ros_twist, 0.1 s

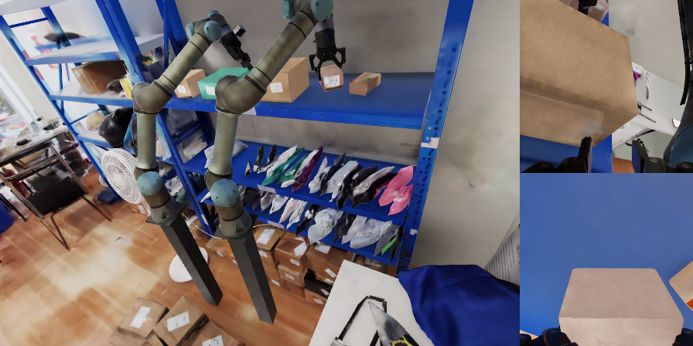R 424 -584 85, -30 -15 -94, 34 -94 4, 69. L 444 -212 153, -48 -63 -61, -85 16 50, 37. Camera -687 -790 470, 70 40 -59, 36 -91 -19

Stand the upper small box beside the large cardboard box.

right_twist: {linear: {x: -0.021, y: 0.017, z: -0.013}, angular: {x: 0.04, y: 0.02, z: -0.34}}
right_gripper: {position: 0.029}
left_twist: {linear: {x: 0.000, y: 0.000, z: 0.000}, angular: {x: 0.00, y: 0.00, z: 0.00}}
left_gripper: {position: 0.037}
